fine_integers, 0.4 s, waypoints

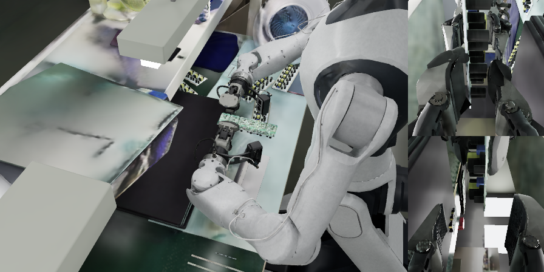R 336 -52 162, 0 100 -1, 0 1 100, 54. L 307 7 160, 0 -100 1, -1 -1 -100, 16. Camera 90 878 1044, 23 -66 -72, -94 -33 0
33629,-5241,16205,-47,22273,22109,5382,30686,745,16021,155,-22116,22255,1628

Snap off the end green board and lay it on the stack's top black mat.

33427,-2498,16013,44,22248,22214,2970,30674,740,16022,133,-22104,22260,0
